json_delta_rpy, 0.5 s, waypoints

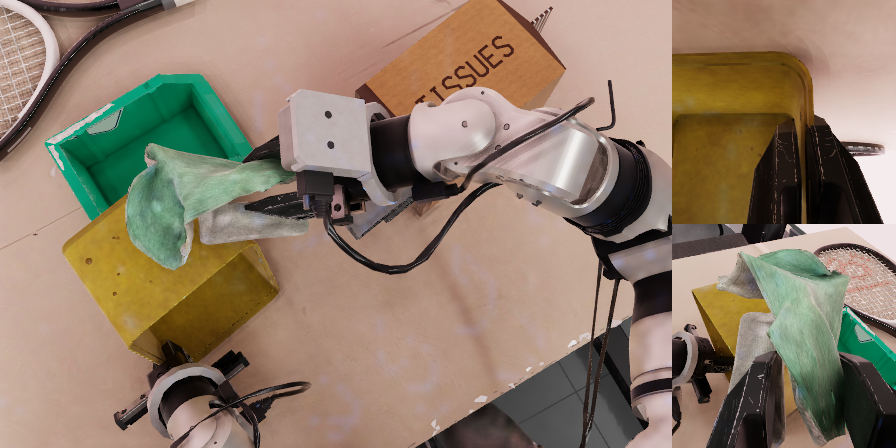R 332 15 243, 35 83 -44, 93 -38 4, 31. L 285 156 31, 63 11 -77, -20 98 -3, 2. Camera 140 46 840, 22 -11 -97, -45 -89 0

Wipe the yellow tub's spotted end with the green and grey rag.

{"right": {"position": {"x": 8.5, "y": -16.6, "z": 2.8}, "rotation": {"roll": 8.4, "pitch": -6.4, "yaw": -2.7}, "grip": 0.00}, "left": {"position": {"x": -3.7, "y": -0.3, "z": -3.5}, "rotation": {"roll": 0.2, "pitch": 0.8, "yaw": -0.7}, "grip": 0.67}}
